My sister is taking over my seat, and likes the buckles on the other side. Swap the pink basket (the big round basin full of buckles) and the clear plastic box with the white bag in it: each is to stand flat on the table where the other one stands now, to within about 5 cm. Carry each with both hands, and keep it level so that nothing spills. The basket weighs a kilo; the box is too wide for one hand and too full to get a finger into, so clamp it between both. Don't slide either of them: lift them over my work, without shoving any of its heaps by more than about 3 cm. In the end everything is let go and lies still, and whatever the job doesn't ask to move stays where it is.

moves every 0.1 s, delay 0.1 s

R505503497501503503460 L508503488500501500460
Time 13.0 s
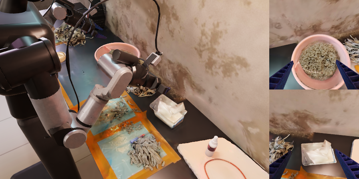C542 R530648423565555552563498423104e443646361 L455650539579556526530502405103e355639487

R511506494502506506460 L516507475500502500460
R511505495502505506460e519495490 L517506473499503500460
R511506495502505506471e522494485 L517505474499502500465
R513507494501506506483 L519506472500502500477
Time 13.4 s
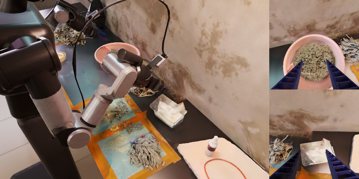C542 R533650421564559549558505419054e448645360 L460652532579556525529502404052e357641484

R513507494501507507494 L521507466499503500491
R509504496501504505500e517493489 L513504479
R509504496502504505500e518492484 L514504479499503500500
R512507493501505506500 L517506474
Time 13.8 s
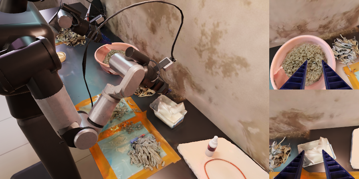C542 R537652419563563546551512415043e455643358 L466655522579557522526502403036e361644480

R513508493501507507500 L521507466499503500500e507503495
R509504495501505504500 L513504478e500499503
R509504496501504504500e512493493 L512504481501503500500
R512506495502506506500e516492492 L516506476501503500500
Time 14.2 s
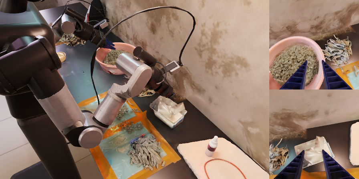C542 R541655417561567542543517411043e459641357 L472657512580557520523502403036e364645479

R515507493501506507500 L522507466499504500500
R508504496501504504500 L514505479e505499504
R509504495501505504500 L513505479499502500500e503498507
R511506494502506506500 L515508476500503501500
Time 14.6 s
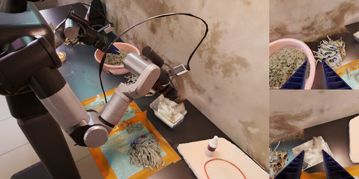C542 R546657415558571539535521409043e464639356 L479659502580557517520501402036e367646477

R514507494502507507500e513492501 L520508468499504500500
R509504495501504504500e510494497 L513505479
R509505497501504504500 L512505478499502500500e505498507
R511508497502506506500 L516507473499503500500e508498508
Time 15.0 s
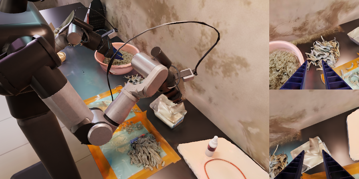C542 R550659413556574537527525407043e468637356 L484662494581557514516501401036e370646476

R514508496502507506500 L518509469500505500500
R509505498501504504500 L511506480
R510505499501504504500 L512505478499503500500
R512508500501506505500 L515506473499504500500e511498506
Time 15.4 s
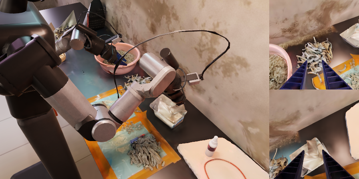C542 R554662412553578534517529406043e471635359 L490665483581557510512500401036e374646476

R514510500502507506500 L518507466499504499500e514497507
R508506500501504504500e509493501 L510506482501503500500
R508506501501504504500e509493501 L510507479500504500500
R510509503501506505500 L514507474500504500500
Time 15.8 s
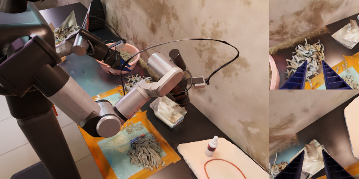C542 R558666412550581532508532406043e475632362 L496667473582557506507499400036e378645477

R512511505502507506500 L517508466499505500500e518498501
R507507504502504504500 L512504478499503500500e512495510
R507507504501504504500 L510506481501503500500
R509509506502506505500 L513508475500504499500
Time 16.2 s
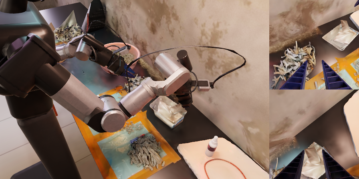C542 R562669413547583529498534406043e478629365 L501669463582557501502499400036e384645477

R510510508502506505500 L517509466499505499500e518497498
R505507504501504504500 L511505480500503500500e515495507
R505507505501504504500 L510505480500504500500
R508510506502506505500 L513509476500504500500
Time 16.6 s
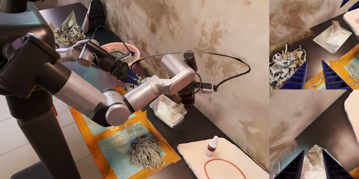C542 R565672415544585528491535407043e481626368 L506672453583556496497498400036e389644477

R509511507502506505500 L515509469499505499500
R505508504501504504500 L511506478499504499500e516493505
R503507503501503503500 L508507484e515492510
R504507502501504503500 L508508488501503500500
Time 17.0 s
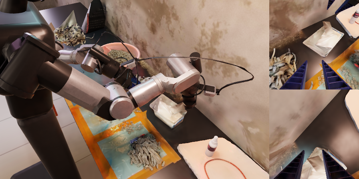C542 R568676417540588526481536409043e484622373 L511675442583555491492496400036e394642476

R503507502501504503500 L507508487501503500500
R503505502501503502500 L506506488500502500500
R502504501 L505504489e510494505
R502503502501501501500 L504504492500502500500e510492509
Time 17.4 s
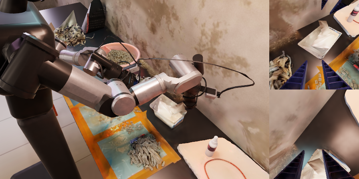C542 R569679417538589526476537410043e486620374 L514678438583555488489496401036e398641476

R502502501501502501500 L503503496
R501501501 L502504497
R501501501500501501500 L503503496
R501502501 L503502493499501499500e508494506
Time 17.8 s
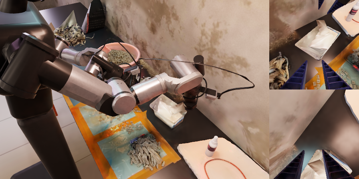C542 R569680418538589526474537411043e486619375 L515679436583555488487497401036e401639478

R502502501501501501500 L503502494e509492509
R502501500 L501502500
hold
hold
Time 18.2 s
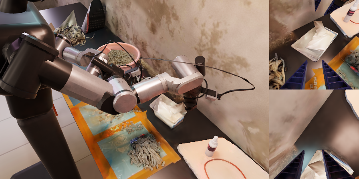C542 R569681418537589526473537411043e487618376 L515680434583554486486496401036e403637479

L500500502
L500500502
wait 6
Le508491511
Le516482520
Le519477522
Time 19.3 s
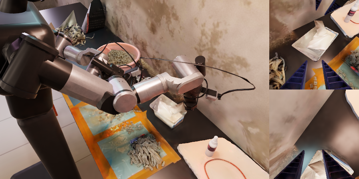C542 R570681418537589526473537411043e487618376 L515680434583554487487495401036e404636481

Le520476519
Le520474516
hold
hold
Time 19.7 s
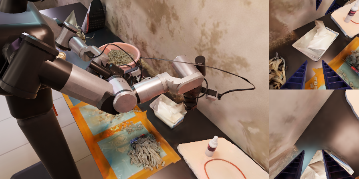C542 R570681418537589526473537411043e487618376 L515680434583554487487495401036e412626489

hold
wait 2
R499514500 L501514499
R499527500 L502528499
R493538500500500503500 L501538497
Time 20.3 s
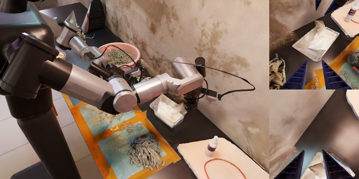C542 R571682418538589526473538411043e487618376 L516681435583554487486497401036e413626489

R492540500500500503500 L503538496
R494527502 L502528497
R487517504501500505500 L508518496
R483511505502500507500 L515512494
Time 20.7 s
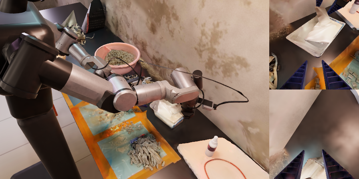C542 R569695418536590526472537411043e487618377 L517694434583554487486497401036e412630483

R482509506501499506500 L515502492499501500500
R483506507500498505500 L511496492499501499500e511493494
R488504506500499503500 L507493492
R489504506500499503500 L504492489
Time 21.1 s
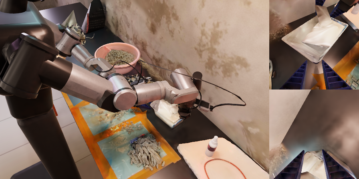C542 R564698419530591528470536412043e487618378 L522697433583554487487496401037e416629478

R489498506501499503500 L503486488498502499500
R490493506501499503500 L503480488498503498500
R491485507 L504472490499503498500
R491481506 L503468489499502498500
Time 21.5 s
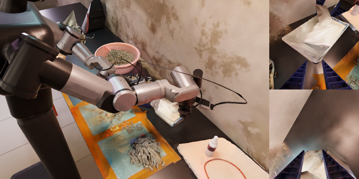C542 R564694419529592528470536412043e486618377 L522694434582555487487496401037e417627480

R492489505 L504475488499503497500
R492500505 L504486488499503498500
R490505505 L503491490499502498500
R490505506 L503491490499502498500
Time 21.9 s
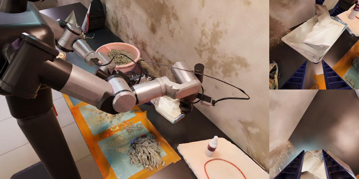C542 R564689419529591528470536412043e486619377 L522689433582555487486496401037e418625483

R490505506 L503492489499502498500
R490506506 L503492490499502498500
R490506506 L503492490499502498500
R490505506 L503492490498502498500
R490505506 L503492490498502498500
R483498509500500503500 L496485494499503498500
R475491512500501502500 L489478499499504499500
R469487519501501501500 L482475506499505499500
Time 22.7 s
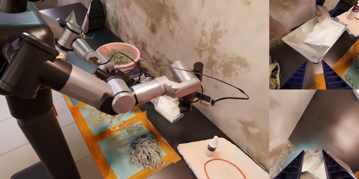C542 R562687420529592527468536412043e485621376 L520687434582555486486496401037e416624486

R467486522501501501500 L480474509499506498500
R473490520 L485479505499505498500
R473496524501500502500 L485485508499504498500
R470499529501501502500 L482488514499504498500
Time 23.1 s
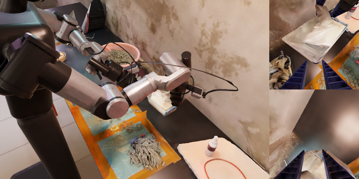C542 R554682424531592526466536413043e479627377 L513681441582555483482496402037e412621497

R469500532501500502500e490508504 L482491517499504498500
R470500531e493506501 L482492514498504498500
R469501532501499501500 L480492516498504498500
R470502532 L482493516499503499500
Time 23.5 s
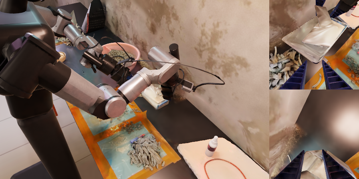C542 R545680434532592525463536415043e476629379 L504679452582554480479496402037e402617507

R468502531 L481493514499503499500
R466501531e495503503 L477493513499503498500
R466501531e498502499 L477494512
R465501527500496501500 L476493507498501498500
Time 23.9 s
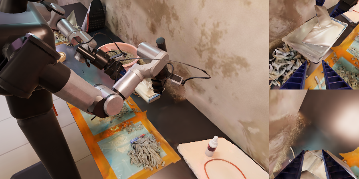C542 R535680444532591525462537415043e472631382 L495679462581555480478497403037e391613515

R462501527501496501500 L474492507498500498500
R463501526502496501500 L475494506498499499500
R462501525502495501500e498502498 L474494504498499499500
R459501525501494502500e502500496 L471493504499498498500
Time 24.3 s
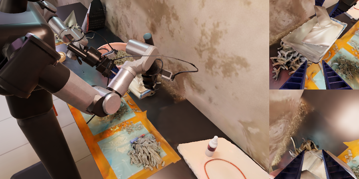C542 R524680452532591526464537414043e470633383 L483679468582555482481496402037e379611518

R460501523500493501500 L473493502499498498500
R461499523501493501500 L473494500498497498500
R458499523502492502500 L470495501498496498500
R458501521502493502500e501500500 L471495500499496499500
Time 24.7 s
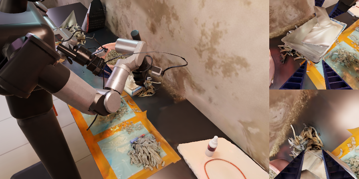C542 R512680459530591528470537412043e469633383 L470679472583554487486496401037e366610519

R458501521501492501500e505497499 L471495499499496499500
R458500521501490501500 L471493497499495498500
R458499520501491502500 L472495497499495498500
R457499520501491502500 L471495497499494498500
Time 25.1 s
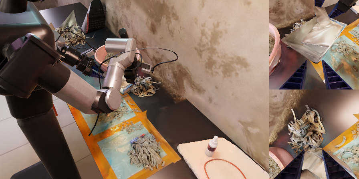C542 R500681465527591530478537410043e469633383 L456679474584555494495497400037e353609517

R455500521502490502500e503496505 L470495499499493498500
R457500519502490502500e508493504 L472496498499493499500
R458499518501490501500 L474495498499494499500
R456499518501491501500 L472495499499494498500
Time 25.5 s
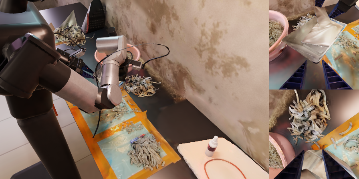C542 R487681470524591533487537408043e470632385 L443680476584555503506497400037e342608513

R456499518501491502500 L473496500500495498500
R456505516501493502500e501495509 L474503501500497499500
R456511515501495502500e502495508 L474509503499498499500
R459514511501495502500 L478510503
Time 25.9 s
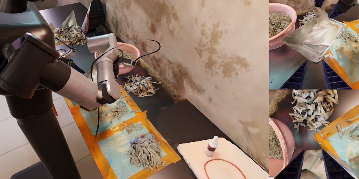C542 R476681475522591535492537407043e469631388 L432681477584554509513496401037e334604509

R468522509501497502500 L488518502
R475531506501498502500e495503500 L496527502
R481529502500498503500e501500499 L502525499
R485522502500497503500 L506518497
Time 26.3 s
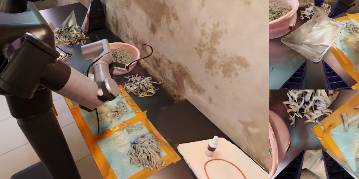C542 R468692478521591536495537407043e468632389 L423691479583555509514496401037e331605507

R488512504501498502500 L508508497
R487508502 L507503496
R487504503e505495502 L507500497
R487504503e507493503 L507499497
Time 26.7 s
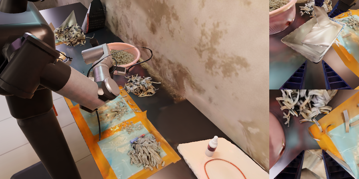C542 R467697478521591536495537407043e468632389 L423696479583555509514496401037e331609505

R495503499499499501500 L504499496500500498500
R502503496498500500500 L499500495500500499500
R506501496499500497500 L493498495
R511499498500500495500 L489497497
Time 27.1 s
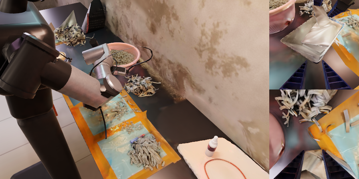C542 R467697478520591535495537407043e470630389 L423697479583555509513496401037e331609504

R510488500500500496500e511490502 L487488499
R508478501500500496500e514486504 L489479500
R506466502501499497500 L494468499
R501461501 L496461499
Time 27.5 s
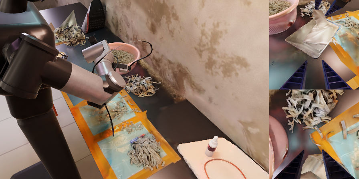C542 R472691477527590535497537407043e474626390 L418690478583554509514496401037e329603506

R501474502 L499475499
R499491502 L500492499
hold
hold
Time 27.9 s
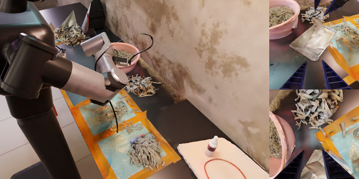C542 R473683478527589536498538407043e477623391 L418682478583554509514496401037e329597508

hold
R502495503502499496519 L509494511503494499525
R505490506505498493519 L518488520505489499525
R506490509507498492512 L526487522504488497515
R508492511507498492500 L528490524504488496500
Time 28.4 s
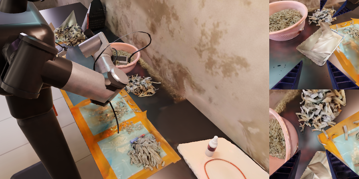C542 R475680479532586540502542409061e477623390 L422680483582554520523501403060e329600507

R506496508505498493500 L524493521503490497500
R507496509505498493500 L523494521503490497500
R508497510506497493500 L525494524503489497500
R508497510506498494500e505496498 L526495524503489497500
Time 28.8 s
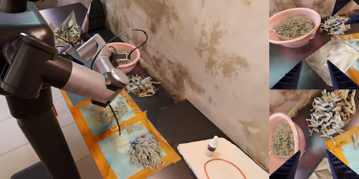C542 R478678484540578549509549414062e477624389 L431677493579550535538505408061e332608506

R508498510505498494500e504496500 L526495525503490497500
R510495513504496492500 L526496526502491497500
R511497511504497493500 L525495526502491497500
R511497511504497494500 L525495527501492497500
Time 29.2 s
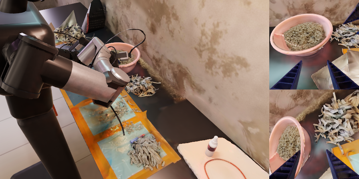C542 R481676488545570556518554418062e479623389 L441676503575546548551507414061e339617505

R511498511503497494500 L525496528500492497500
R511497511503496494500 L523495528500493497500
R510497512503495494500 L521495528498494497500
R511497511502495495500 L520496530497495498500
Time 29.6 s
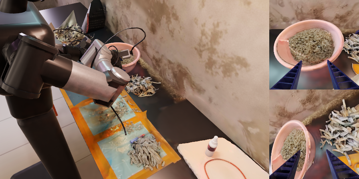C542 R485675493547563562526557422062e479622389 L449675515571544556560504420061e346621506

R510497511502496495500 L520495530497495498500
R511497512502496496500 L516495534497496498500
R509498513501494496500 L512495536496497498500
R511497512501495496500 L509495536496497499500
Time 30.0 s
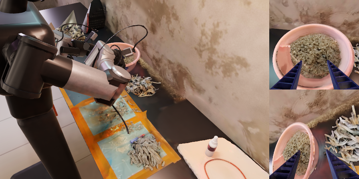C542 R489674498546558567535557426062e480621389 L456674527568546557565498424061e351619510

R510497512501495497500 L505495536495498499500
R510497512500493497500 L500495538494499499500
R510497512500494497500 L496496538494499500500
R510498513500494498500 L493497536493499501500
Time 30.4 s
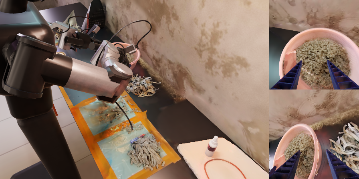C542 R492673503542556571543557430062e482618390 L458673539568550554566491426061e351611515

R507499514500493499500 L489497535493499501500
R508498512500494498500 L489496532494500500500
R507499507500497499500 L492498521496500500500
R505501505500497499500 L492502518496500501500
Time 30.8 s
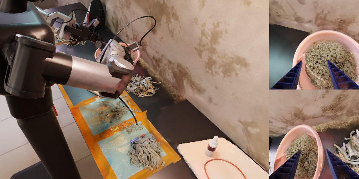C542 R494672508537555575550556434062e483615392 L454672551567556548566484427061e349599519

R504503505500496499500 L494504516495500501500
R504504504500497499500 L494502518497500501500
R504503504500498499500 L495502513497500500500
R502502504500498500500 L495502511
